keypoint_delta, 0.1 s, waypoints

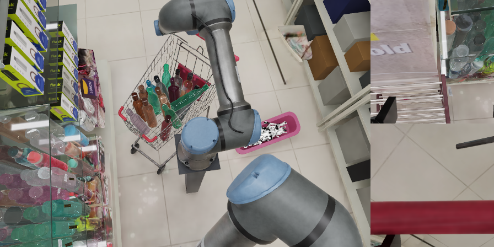R 61 1250 1065, 19 95 23, -78 1 62, 87. L -250 578 -340, -48 88 -6, -10 2 99, 88. Camera 1015, 0 94 35, 100 0 0

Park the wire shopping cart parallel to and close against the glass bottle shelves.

R487498496505498497500499505
